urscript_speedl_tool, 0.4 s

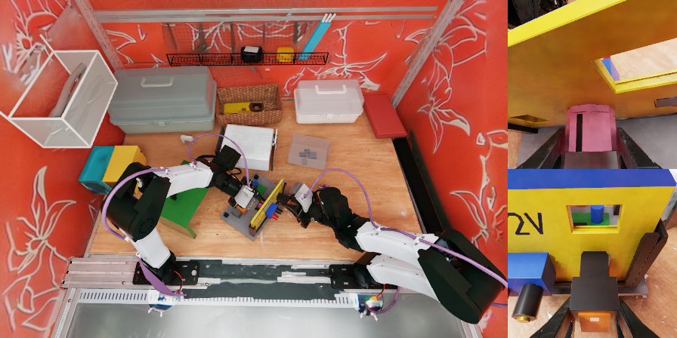R 99 782 332, -71 49 51, 59 0 81, 26. L 3 778 328, 78 57 -28, -54 37 -75, 33. Camera 845, -2 86 51, 100 2 0

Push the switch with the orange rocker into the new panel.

speedl(in_tool([0.007, 0.003, 0.007, 0.01, 0.03, -0.02]), a=5) # right
rq_move(255) # right
speedl(in_tool([-0.003, 0.000, -0.005, 0.00, 0.00, -0.02]), a=5) # left
rq_move(255) # left
